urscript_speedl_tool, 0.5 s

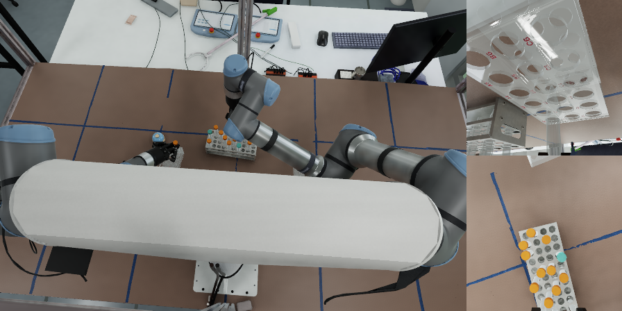R 12 1066 662, 1 100 1, -40 1 -92, 36. L -265 1271 631, 49 56 67, -80 -1 60, 15. Camera 1394, 0 91 42, 100 0 0

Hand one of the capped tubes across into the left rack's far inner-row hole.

speedl(in_tool([0.003, 0.000, 0.013, 0.03, -0.33, 0.31]), a=5) # right
rq_move(150) # right
speedl(in_tool([0.009, 0.001, 0.007, 0.00, 0.00, 0.00]), a=5) # left
rq_move(255) # left
